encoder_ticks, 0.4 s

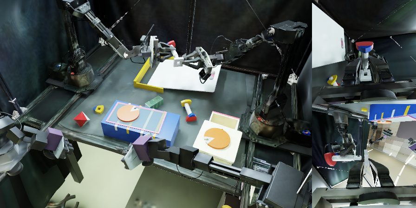R joints -42 6 41 102 81 36, 68 -68 228, -56 83 2, -83 -56 -8, 11. L joints 0 1 41 -50 -54 -51, 122 -1 233, 59 -81 -4, -5 -8 100, 17. Camera -799 -279 800, 68 27 -68, 37 -93 0
1566,2112,2518,3212,2970,2457,11,2045,2064,2510,1482,1439,1473,17

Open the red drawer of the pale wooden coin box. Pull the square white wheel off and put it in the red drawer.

1568,2107,2526,3214,2969,2452,0,2045,2064,2510,1484,1439,1472,0
